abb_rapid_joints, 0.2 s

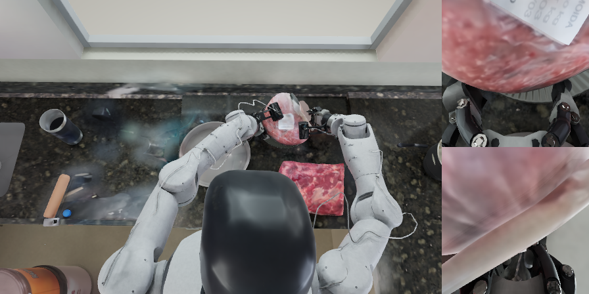R joints -29 -47 35 -49 -127 -29 -33, 634 -325 67, 60 48 -64, 64 19 74, 0. L joints 13 -103 -3 -27 34 -20 -31, 577 -143 50, 37 -49 -79, -90 -40 -17, 96. Camera 68 30 1164, 35 1 -94, 1 -100 -1
T_ROB_R: MoveAbsJ [-28.7,-46.8,35.0,-49.2,-127.5,-29.4,-32.9], vmax, fine, tool0;
T_ROB_R: g_MoveTo 0.0;
T_ROB_L: MoveAbsJ [13.0,-103.3,-3.0,-27.2,33.7,-20.4,-31.4], vmax, fine, tool0;
T_ROB_L: g_MoveTo 96.0;

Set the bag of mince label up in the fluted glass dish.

T_ROB_R: MoveAbsJ [-28.9,-47.7,34.7,-49.6,-127.2,-29.3,-34.1], vmax, fine, tool0;
T_ROB_L: MoveAbsJ [13.1,-103.5,-3.5,-28.8,33.6,-19.7,-29.9], vmax, fine, tool0;
T_ROB_L: g_MoveTo 93.1;
